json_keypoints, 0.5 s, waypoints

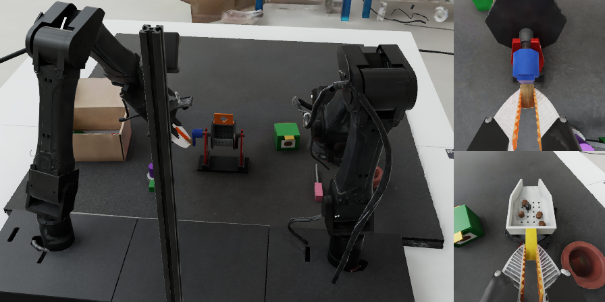R 325 -292 79, 71 -25 -66, -34 -94 -1, 14. L 329 72 71, 1 -67 -74, -100 -1 -1, 15. Camera -727 -118 813, 81 7 -59, 8 -100 0
{"right": {"points": [240.0, -262.2, 157.8, 330.7, -276.3, 78.8, 319.3, -307.9, 78.5]}, "left": {"points": [326.8, 152.2, 159.9, 311.0, 71.9, 70.4, 346.1, 72.3, 70.8]}}

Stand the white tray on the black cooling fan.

{"right": {"points": [238.7, -261.5, 130.0, 326.6, -282.0, 50.4, 319.8, -300.8, 50.2]}, "left": {"points": [326.8, 152.2, 159.9, 318.6, 72.0, 70.5, 338.6, 72.2, 70.7]}}
